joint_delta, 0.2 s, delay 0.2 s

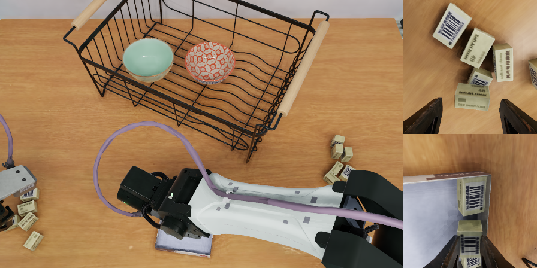R joints 64 112 74 -42 23 -20, 232 11 35, 41 -4 -91, 90 -14 41, 19. L joints 19 77 43 -52 0 65, 201 375 52, 6 3 -100, -71 -70 -6, 52. Camera 0 -9 721, 49 0 -87, 0 -100 0

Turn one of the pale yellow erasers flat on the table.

R493520526488487489493 L507551514493499540501
